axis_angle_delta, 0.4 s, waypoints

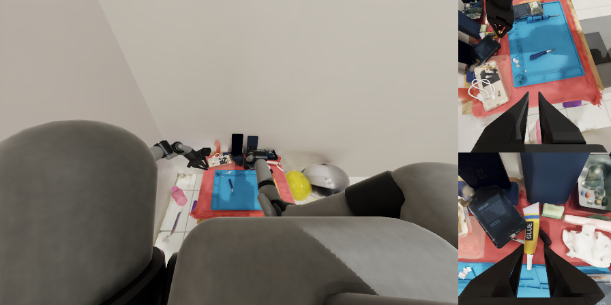R 589 -72 17, 50 5 -87, -1 -100 -6, 35. L 501 184 115, -11 -60 -79, -98 19 -1, 16. Base. Camera 64 61 667, 71 0 -71, 0 -100 0

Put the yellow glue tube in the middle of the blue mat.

right position: 0.0 0.0 0.0; rotation: -0.54 0.51 0.67 0.1; gripper: 1.7
left position: 0.0 0.0 0.0; rotation: 0.15 -0.23 -0.96 0.1; gripper: 1.6
base: 0.0 0.0 0.0
